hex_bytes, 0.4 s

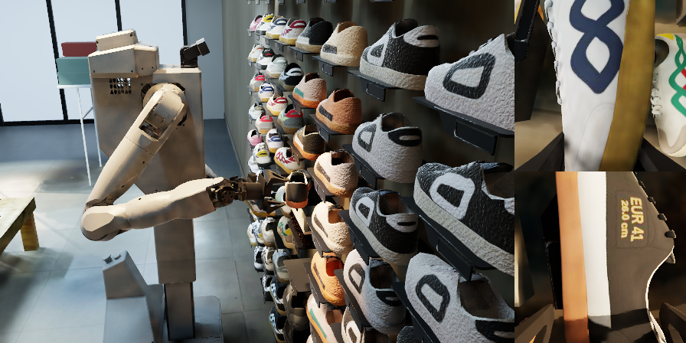R 91 582 1394, 93 15 33, 17 -98 -4, 84. L -29 764 1847, 88 -3 -47, -4 99 -15, 47. Camera 949, 0 34 94, 100 0 0

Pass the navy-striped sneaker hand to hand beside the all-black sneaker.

9C769372982589B7F1000800800800800800800ED8
